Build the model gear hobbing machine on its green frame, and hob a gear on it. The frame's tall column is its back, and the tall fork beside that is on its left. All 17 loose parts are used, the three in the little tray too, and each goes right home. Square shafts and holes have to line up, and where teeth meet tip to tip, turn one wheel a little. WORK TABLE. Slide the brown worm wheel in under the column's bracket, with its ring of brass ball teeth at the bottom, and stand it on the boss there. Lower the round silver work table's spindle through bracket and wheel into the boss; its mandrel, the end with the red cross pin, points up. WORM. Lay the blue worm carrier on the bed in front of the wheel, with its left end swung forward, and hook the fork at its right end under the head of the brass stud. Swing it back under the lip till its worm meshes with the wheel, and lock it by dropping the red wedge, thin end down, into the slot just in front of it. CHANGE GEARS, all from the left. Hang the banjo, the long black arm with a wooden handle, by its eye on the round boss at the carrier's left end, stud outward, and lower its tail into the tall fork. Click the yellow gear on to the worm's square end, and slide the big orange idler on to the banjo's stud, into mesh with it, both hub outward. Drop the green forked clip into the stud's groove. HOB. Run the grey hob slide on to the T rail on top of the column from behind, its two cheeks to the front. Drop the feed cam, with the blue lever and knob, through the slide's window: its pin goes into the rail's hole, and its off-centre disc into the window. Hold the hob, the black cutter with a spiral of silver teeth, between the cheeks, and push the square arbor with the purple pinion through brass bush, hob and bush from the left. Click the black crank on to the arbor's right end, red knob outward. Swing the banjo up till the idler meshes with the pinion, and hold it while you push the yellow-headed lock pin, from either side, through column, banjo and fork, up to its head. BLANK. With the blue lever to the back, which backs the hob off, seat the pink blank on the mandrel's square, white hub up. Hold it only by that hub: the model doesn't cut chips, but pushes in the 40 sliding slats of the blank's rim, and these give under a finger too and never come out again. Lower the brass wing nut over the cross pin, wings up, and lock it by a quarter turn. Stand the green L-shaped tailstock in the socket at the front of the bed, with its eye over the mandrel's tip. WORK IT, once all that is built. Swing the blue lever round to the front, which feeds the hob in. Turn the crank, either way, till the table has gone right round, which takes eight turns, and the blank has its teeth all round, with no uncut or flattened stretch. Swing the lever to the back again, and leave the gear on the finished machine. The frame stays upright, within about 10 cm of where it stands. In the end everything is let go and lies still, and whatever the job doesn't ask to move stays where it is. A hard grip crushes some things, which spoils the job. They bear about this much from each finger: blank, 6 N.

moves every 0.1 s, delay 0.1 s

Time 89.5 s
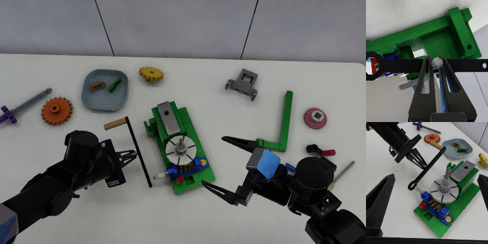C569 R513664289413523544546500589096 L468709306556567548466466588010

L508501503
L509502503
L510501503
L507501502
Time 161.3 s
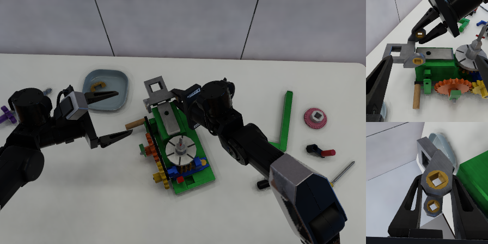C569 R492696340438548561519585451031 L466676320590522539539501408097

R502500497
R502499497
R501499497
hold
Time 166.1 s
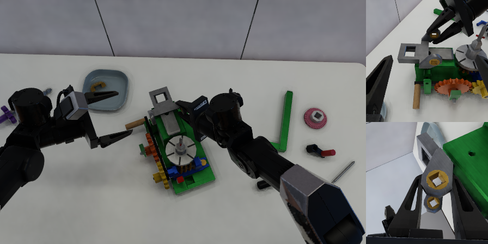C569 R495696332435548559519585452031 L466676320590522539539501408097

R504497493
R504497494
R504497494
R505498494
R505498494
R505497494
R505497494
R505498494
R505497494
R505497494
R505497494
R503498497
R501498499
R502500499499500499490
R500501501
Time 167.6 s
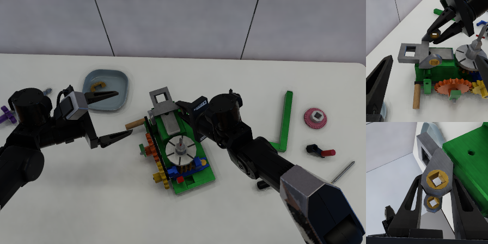C569 R495696332435549559519585451031 L466676320590522539539501408097

R499503503
R499503504
R499503503
R499503503
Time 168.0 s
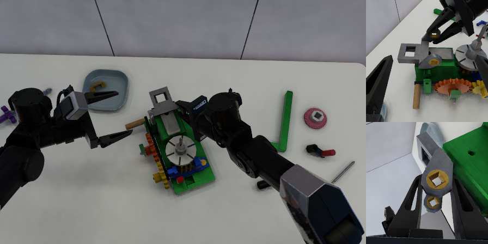C569 R495696332435549558520585451031 L466676320590522539539501408097

R500503502
R500503502
R500503502
R500503501
R500503501
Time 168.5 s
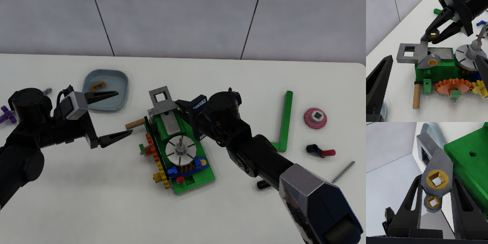C569 R495696333435549558520585451031 L466676320590522539539501408097

R500502500
R500502500
R500502500
R500502499
R501502499
R501502499
R501502499
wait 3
R501501501499498501490
R502500502499496501490
R502500503499496501490
R502499503498496502490
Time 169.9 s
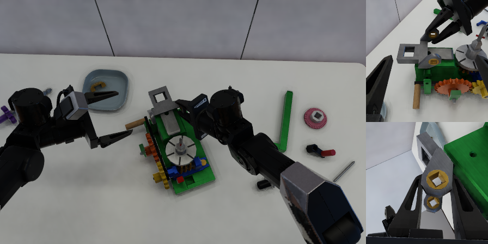C569 R495696333433549555521585451031 L466676320590522539539501408097

R502499503
R502500504
R502499504
R502499503
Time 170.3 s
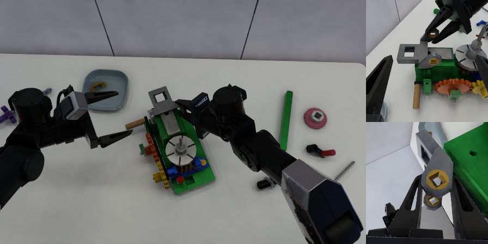C569 R495696333430549552521584450031 L466676320590522539539501408097

R502499503
R502500503
R501499503
R501499503
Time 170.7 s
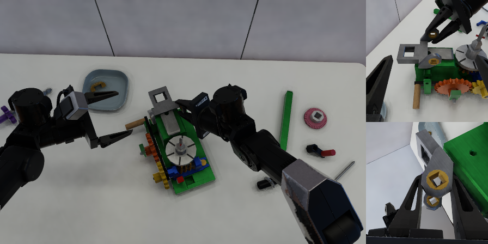C569 R495696333430549552521584450031 L466676320590522539539501408097

R501499502
R501499502
R501500502
R501500502
R501500502
R501499502
R501499502
R501499502
R501499502
hold
R502499500500499500490
R504499499500497501490
R504500498
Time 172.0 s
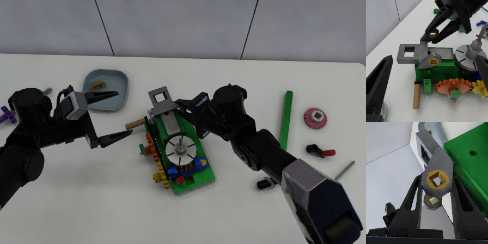C569 R495696333429549551522584450031 L466676320590522539539501408097

R505500497
R505500495
R506500494
R506500493
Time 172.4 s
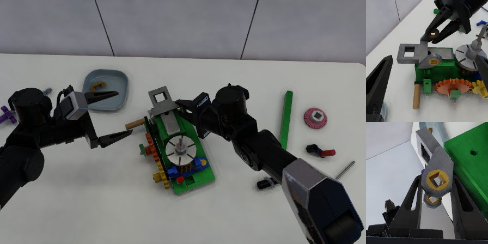C569 R495696333427547550522585452031 L466676320590522539539501408097

R507500492
R506498493
R506498493
R506497494
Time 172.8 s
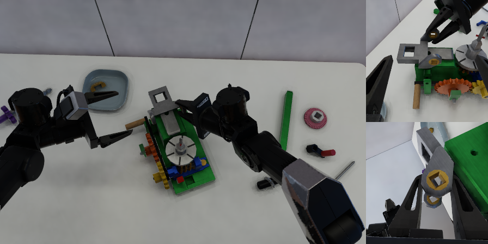C569 R495696333427546551521586453031 L466676320590522539539501408097

R506497494
R506497494
R506497494
R505497494
R506497494
R506497494
R506497494
R506497494
R505497494
R506497494
R503499497
R500500500500500500490
R501502499499500500524
R501503498499500499524
R501504497498500499520
R495507490496497499500
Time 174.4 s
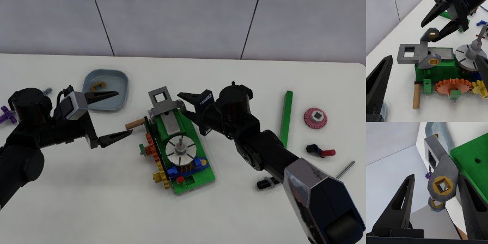C569 R497695335428544554519587454052 L466676320590522539539501408097

R494508488496497499500
R494508488496497499500
R494506490498497499500
R502501489498498499500
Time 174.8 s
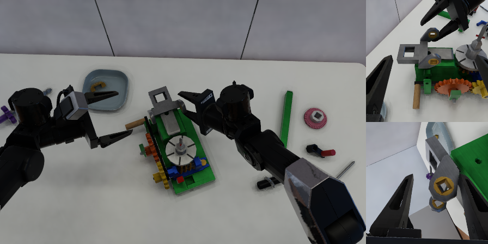C569 R497695335428544554518587453053 L466676320590522539539501408097

R508496487
R508493491
R508491493
R508493493
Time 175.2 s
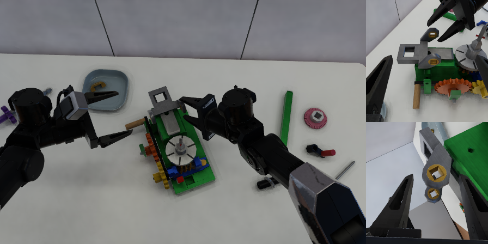C569 R498694331428546552520586452053 L466676320590522539539501408097

R509494494
R509494496
R508495496
R508496496
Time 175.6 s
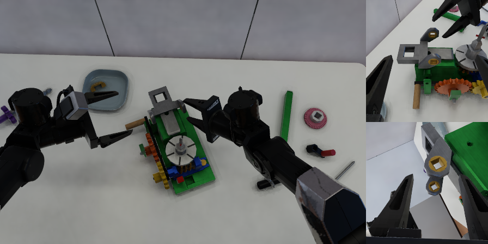C569 R501692329428546552520586452053 L466676320590522539539501408097

R508496496
R507497497
R504498499
R502500499
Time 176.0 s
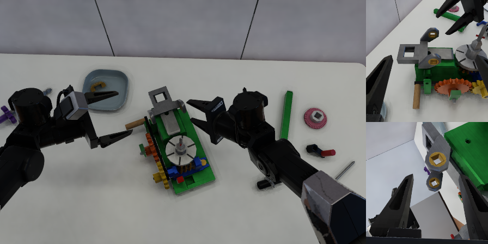C569 R503691328428545552520586452053 L466676320590522539539501408097

hold
hold
hold
hold
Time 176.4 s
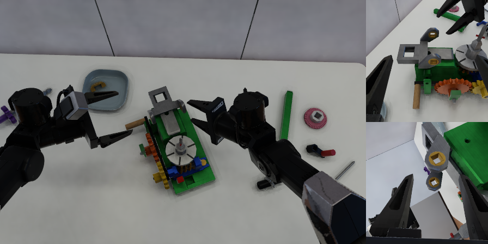C569 R503691327428546552520586452053 L466676320590522539539501408097

R512494498498502499500 L505506512500504501500
R523487495496504498500 L511511523500507501500
R532487496494507498500 L514517532499508502500
R534489498493510499500 L514519532498509502500
R533494498493510498500 L514516530499508501500
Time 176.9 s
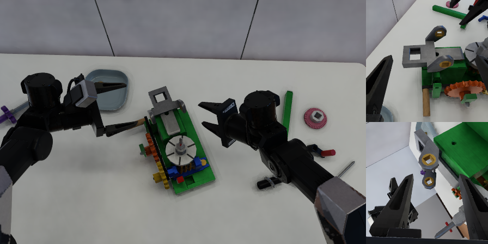C569 R511690325432553551520580444053 L469680329592525531531501405097

R535499497492511497500 L515517531499508501460
R537502497490513497500 L516518530499509501460
R529501498493510498500 L512514523499507501460
R529502497493510498500 L510514520499506501460
